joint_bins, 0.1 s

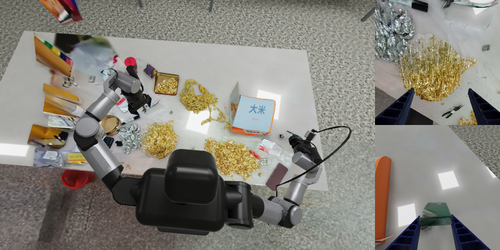R joints 8 -57 -28 -80 -64 42 -96, 376 -685 151, 73 -30 -61, -39 -92 -1, 43. L joints -95 68 -81 -72 109 88 19, 435 274 242, -5 -5 -100, 71 -70 0, 75. Camera 58 -12 1209, 30 2 -95, 8 -100 1

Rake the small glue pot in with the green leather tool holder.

123 125 129 136 131 129 131 0 128 128 128 128 128 128 128 185
